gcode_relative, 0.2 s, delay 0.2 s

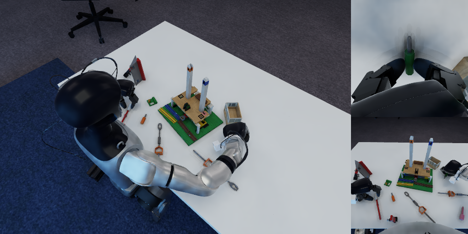R 388 -248 12, 32 -23 -92, 61 79 1, 12, tips -12 75 127, -12 95 124, -49 43 59. L 212 217 18, -16 -31 -93, 43 -88 22, 25, tips 7 65 126, 8 98 133, 46 40 57. Camera -106 -358 794, 43 39 -81, 67 -74 0

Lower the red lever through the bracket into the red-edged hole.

T1 G91 G1 X0.1 Y0.4 Z0.2 A0.0 B0.0 C0.0 S0.0
T2 G91 G1 X0.4 Y0.0 Z0.3 A0.0 B0.0 C0.0 S31.3
